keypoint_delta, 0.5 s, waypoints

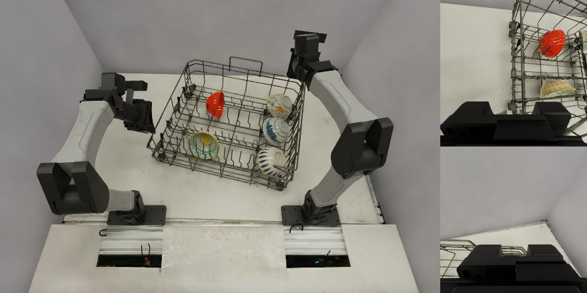R 280 628 662, 20 52 83, 97 -2 -22, 12. L -246 704 450, 35 85 38, 93 -27 -25, 29. Camera 858, 0 87 49, 100 0 0

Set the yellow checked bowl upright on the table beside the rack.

R516507554458500501469500512 L565503450500502498491512479
